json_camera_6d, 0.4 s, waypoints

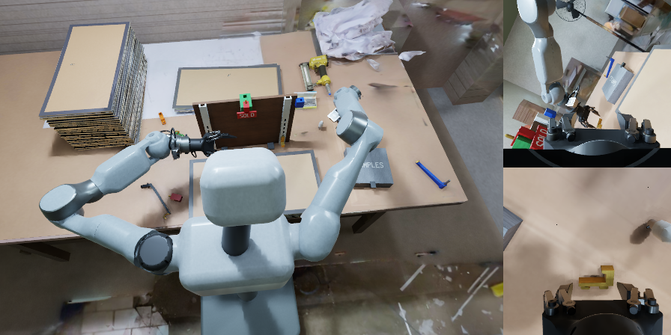R 465 -204 1454, 28 25 93, -62 -69 37, 69. L -70 -90 1132, 97 -3 23, -10 84 53, 65. Camera 1215, -1 -47 -88
{"right": {"position": [0.465, -0.204, 1.454], "rotation": [-0.732, 0.680, 0.042, -0.621, -0.691, 0.371], "gripper": 0.069}, "left": {"position": [-0.070, -0.090, 1.132], "rotation": [0.206, 0.542, -0.815, -0.101, 0.840, 0.533], "gripper": 0.065}}

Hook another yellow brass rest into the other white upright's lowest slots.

{"right": {"position": [0.466, -0.201, 1.465], "rotation": [-0.731, 0.681, 0.040, -0.623, -0.690, 0.369], "gripper": 0.070}, "left": {"position": [-0.070, -0.090, 1.132], "rotation": [0.207, 0.541, -0.815, -0.101, 0.840, 0.533], "gripper": 0.065}}
